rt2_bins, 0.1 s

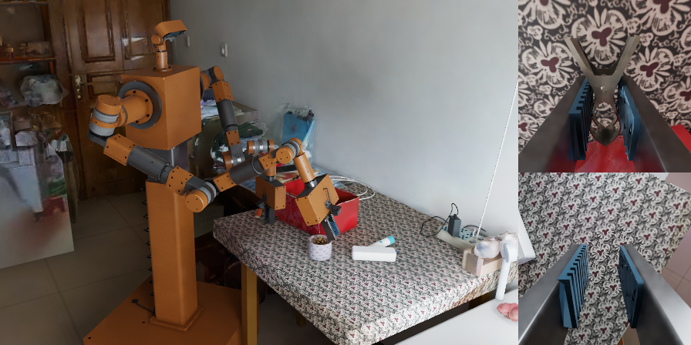R 720 -295 175, 43 4 -90, -13 -99 -10, 21. L 416 13 37, 0 0 -100, -73 69 1, 17. Camera 995 -1672 873, -33 88 -34, 94 35 0

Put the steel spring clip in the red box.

0 128 128 128 128 128 128 194 128 127 156 122 122 128 247
